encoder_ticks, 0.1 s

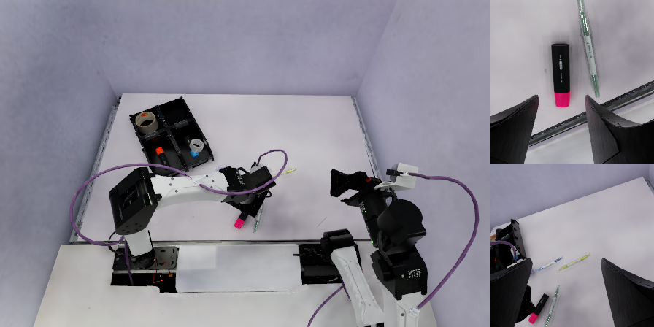R joints 9 11 55 -49 6 23, 136 -286 336, 100 4 -9, 1 -93 -38, 82. L joints -69 101 72 -42 -12 -35, 152 -27 79, 31 -21 -93, -51 -86 2, 55. Camera -183 2 942, 51 -3 -86, -2 -100 2
2151,2177,2669,1493,2115,2311,82,1264,3197,2863,1571,1907,1648,55

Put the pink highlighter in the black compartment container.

2151,2177,2669,1493,2115,2311,82,1265,3227,2854,1598,1898,1648,55
